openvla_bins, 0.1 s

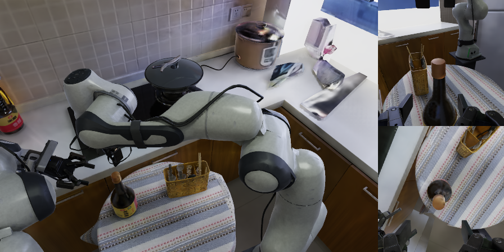R -277 112 911, 1 67 74, 82 42 -39, 75. L -376 186 1007, 94 28 21, -6 73 -68, 69. Camera 1145, 0 -67 -74

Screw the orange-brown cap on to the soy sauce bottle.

128 128 128 128 128 128 219 128 128 128 128 128 128 203
